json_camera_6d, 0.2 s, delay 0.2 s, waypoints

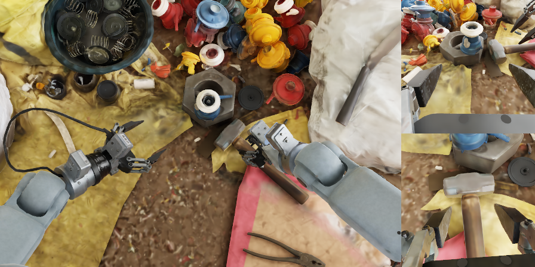R 121 24 1178, -38 -13 91, 70 -69 19, 59. L -112 6 1093, 69 -40 60, 62 76 -21, 87. Camera 1222, 0 -27 -96
{"right": {"position": [0.121, 0.024, 1.178], "rotation": [-0.608, -0.709, -0.358, 0.696, -0.693, 0.189], "gripper": 0.059}, "left": {"position": [-0.112, 0.006, 1.093], "rotation": [0.373, -0.516, -0.771, 0.621, 0.756, -0.206], "gripper": 0.087}}

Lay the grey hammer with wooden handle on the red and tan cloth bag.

{"right": {"position": [0.108, 0.026, 1.220], "rotation": [-0.604, -0.710, -0.362, 0.697, -0.691, 0.193], "gripper": 0.060}, "left": {"position": [-0.112, 0.006, 1.093], "rotation": [0.375, -0.513, -0.772, 0.617, 0.760, -0.205], "gripper": 0.088}}
